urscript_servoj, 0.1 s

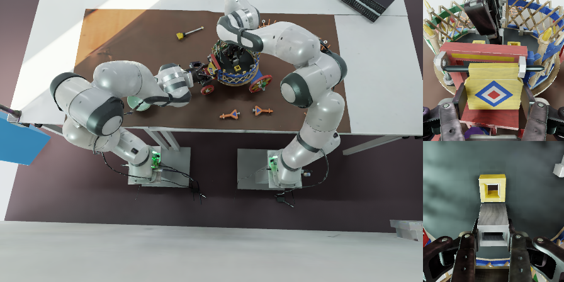R joints 28 20 3 -96 1 102 7, 498 -93 121, -23 -9 -97, 41 -91 -1, 33. L joints -35 -8 -7 -149 -146 146 157, 424 32 136, 51 -77 -38, -84 -55 -2, 66. Camera -219 11 1142, 25 1 -97, 3 -100 0
servoj([0.4849, 0.3541, 0.0492, -1.6742, 0.0109, 1.7864, 0.1241]) # right
rq_move(159) # right
servoj([-0.6078, -0.1422, -0.1241, -2.5963, -2.5412, 2.5521, 2.7449]) # left
rq_move(66) # left

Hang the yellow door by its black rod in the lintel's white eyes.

servoj([0.4829, 0.3552, 0.0475, -1.6776, 0.0124, 1.7883, 0.1258]) # right
rq_move(254) # right
servoj([-0.6014, -0.1156, -0.1053, -2.5921, -2.4531, 2.4916, 2.7037]) # left
rq_move(181) # left
